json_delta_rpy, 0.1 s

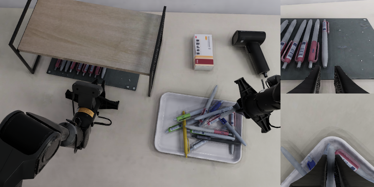R 376 -283 53, 21 22 -95, -81 -50 -30, 9. L 441 148 31, 90 -16 -41, -18 -98 -1, 18. Camera 81 0 877, 37 2 -93, 5 -100 0

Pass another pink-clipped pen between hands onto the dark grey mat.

{"right": {"position": {"x": -10.7, "y": 18.6, "z": 10.1}, "rotation": {"roll": 0.3, "pitch": 1.3, "yaw": 2.5}, "grip": 0.00}, "left": {"position": {"x": -22.1, "y": -13.2, "z": 8.3}, "rotation": {"roll": 0.0, "pitch": -0.2, "yaw": -2.2}, "grip": 0.27}}
